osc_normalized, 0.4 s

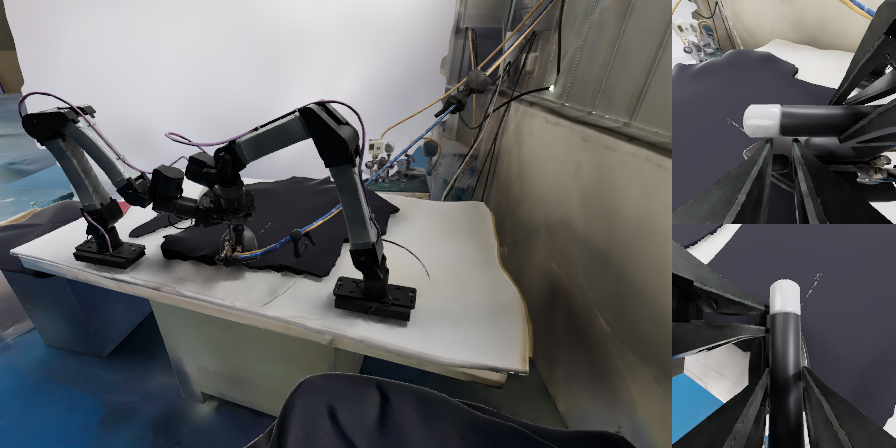R 81 3 151, 46 26 -85, 50 -87 1, 31. L 119 57 135, 47 -79 -40, -86 -52 1, 18. Camera -651 -476 595, 85 23 -48, 26 -97 0

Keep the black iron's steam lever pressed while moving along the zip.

[0.092, 0.002, -0.003, 0.000, 0.000, 0.000, 1.00, 0.093, 0.003, -0.005, 0.002, -0.001, -0.007, 0.59]
